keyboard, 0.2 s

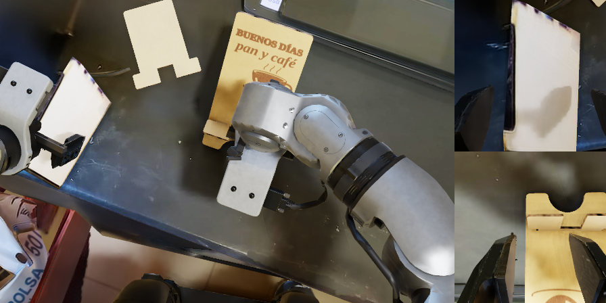R 43 814 138, 3 100 4, -94 2 34, 42. L -215 845 161, 28 87 41, 89 -8 -45, 79. Camera 881, 0 99 15, 100 0 0

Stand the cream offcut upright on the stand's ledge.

R> d27 r24 s3 k2 e4 j3 L> f11 w2 l1
